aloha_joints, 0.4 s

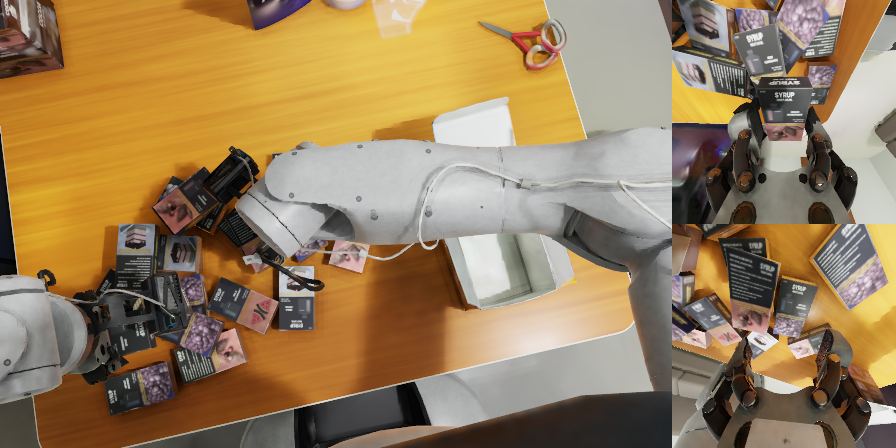R joints -7 -81 -8 -85 -4 42 71, 361 49 77, 4 7 -100, 59 -81 -3, 93. L joints -4 -10 18 -129 28 -34 -67, 264 302 127, 0 0 -100, -100 -6 0, 55. Camera 220 19 881, 17 -3 -98, -20 -98 0
[-0.075, -0.179, 0.318, -2.247, 0.487, -0.593, -1.170, 0.46, -0.122, -1.417, -0.137, -1.475, -0.078, 0.737, 1.244, 0.77]

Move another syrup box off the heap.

[0.009, -0.037, 0.401, -2.062, 0.588, -0.509, -0.978, 0.34, -0.087, -1.599, -0.132, -1.271, 0.023, 0.896, 1.271, 0.67]
